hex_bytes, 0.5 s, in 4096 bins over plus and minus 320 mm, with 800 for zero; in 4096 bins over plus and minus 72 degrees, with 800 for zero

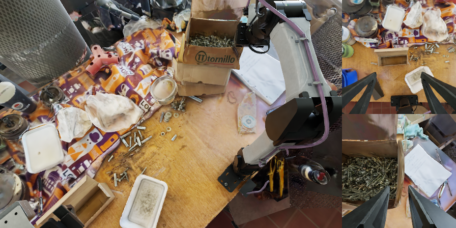R 259 532 476, 3 88 48, 100 0 -5, 36. L -275 488 -91, -30 89 35, 73 -2 68, 90. Camera 794, 0 94 35, 100 0 0

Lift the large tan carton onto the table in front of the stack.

8438028F780080080095B82AAED8026EF8E094E42B
